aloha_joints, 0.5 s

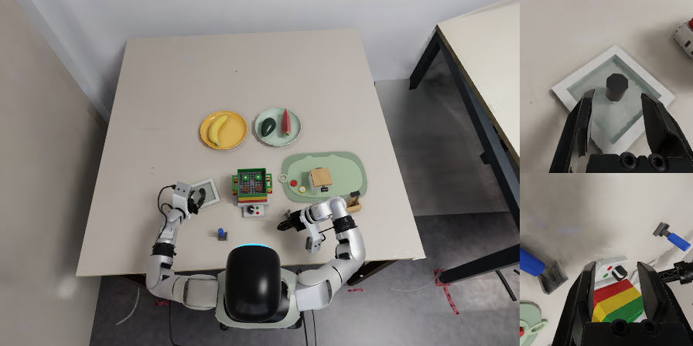R joints -42 -49 23 10 -53 -92 31, 234 -84 78, -3 63 -78, -42 70 58, 37. L joints -13 54 -10 8 -43 27 -22, 367 224 47, 79 -35 -50, -41 -91 0, 41. Camera -99 -18 1095, 47 1 -88, 1 -100 -1
[-0.233, 0.944, -0.174, 0.132, -0.750, 0.472, -0.378, 0.50, -0.728, -0.861, 0.406, 0.172, -0.917, -1.598, 0.533, 0.44]

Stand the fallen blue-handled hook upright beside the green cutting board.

[-0.233, 0.944, -0.174, 0.132, -0.750, 0.472, -0.378, 0.52, -0.955, -0.948, 0.692, -0.124, -1.721, -1.595, -0.029, 0.44]
